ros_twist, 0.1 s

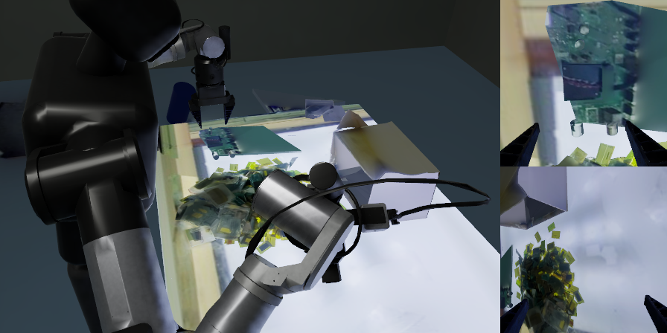R 372 -222 276, 49 49 -72, -9 -79 -60, 103. L 285 503 93, 0 0 -100, 100 0 0, 81. Camera 72 -758 895, 20 77 -61, 97 -26 0

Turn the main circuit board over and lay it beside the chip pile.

right_twist: {linear: {x: 0.000, y: 0.000, z: 0.000}, angular: {x: 0.00, y: 0.00, z: 0.00}}
right_gripper: {position: 0.103}
left_twist: {linear: {x: 0.000, y: 0.000, z: 0.000}, angular: {x: 0.00, y: 0.00, z: 0.00}}
left_gripper: {position: 0.080}
